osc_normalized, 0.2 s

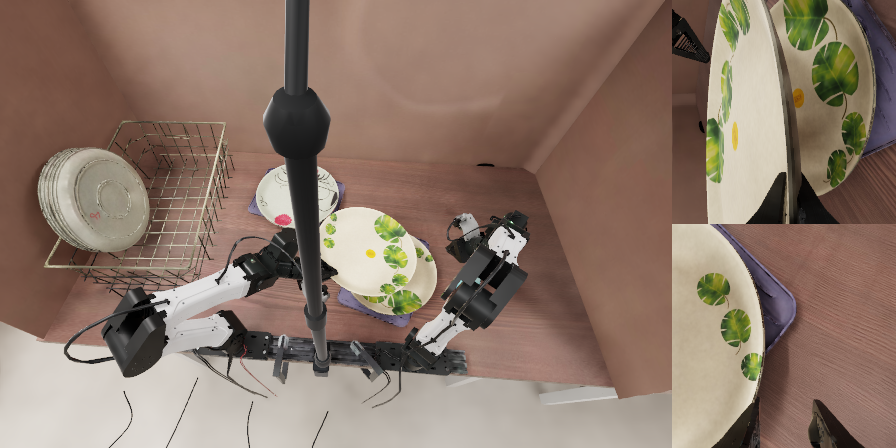R 315 -372 112, 41 33 -85, 46 -88 -12, 21. L 180 -16 161, 22 -81 -55, -37 45 -81, 4. Camera -180 -30 964, 54 2 -84, 8 -100 2

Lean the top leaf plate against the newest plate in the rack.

[0.000, 0.000, 0.000, 0.000, 0.000, 0.000, 0.59, 0.095, 0.225, 0.181, -0.032, 0.000, 0.225, 1.00]
